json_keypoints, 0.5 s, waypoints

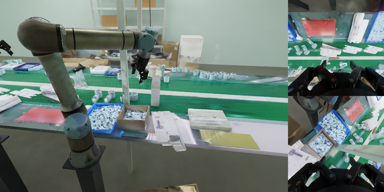R 403 -512 303, 21 31 -93, 68 64 37, 88. L 381 358 434, 49 0 -87, 1 100 0, 88. Camera -525 -686 678, 87 12 -47, 14 -99 0
{"right": {"points": [378.0, -548.9, 414.4, 367.1, -546.5, 283.3, 439.8, -477.7, 322.7]}, "left": {"points": [322.2, 358.6, 538.2, 381.7, 411.8, 433.7, 380.2, 304.2, 433.4]}}

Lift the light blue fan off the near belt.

{"right": {"points": [550.1, -537.1, 300.4, 501.6, -508.5, 181.6, 595.0, -459.9, 203.8]}}
